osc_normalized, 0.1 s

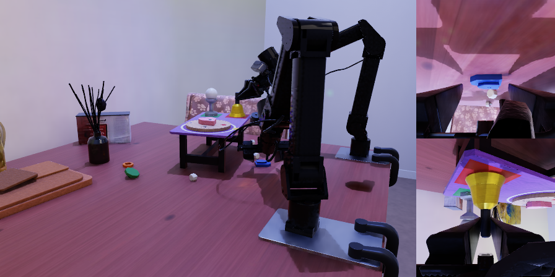R 393 -156 186, 61 60 -52, -70 71 -1, 15. L 222 -8 25, 36 -60 -71, 85 52 0, 64. Camera -182 944 362, 52 -81 -25, -84 -54 0

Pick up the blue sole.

[-0.001, 0.003, 0.000, 0.000, 0.000, 0.000, 1.00, 0.012, -0.021, -0.023, 0.000, 0.000, 0.000, -0.51]
